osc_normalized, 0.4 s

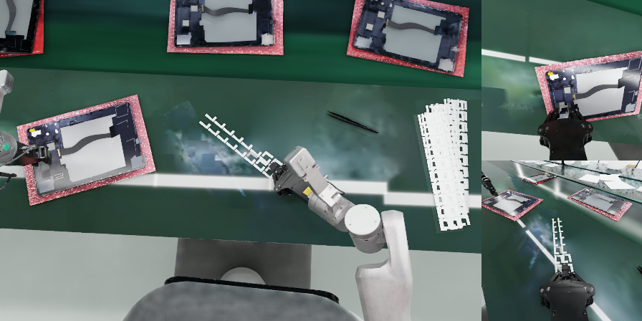R 320 -58 13, 54 61 -58, 75 -66 -1, 0. L 306 464 35, 5 1 -100, 23 -97 1, 20. Camera 142 11 848, 22 1 -97, 5 -100 0

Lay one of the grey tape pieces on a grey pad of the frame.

[0.000, 0.000, -0.004, 0.000, 0.000, 0.000, 1.00, -0.001, 0.012, -0.032, 0.006, 0.012, 0.017, 0.59]
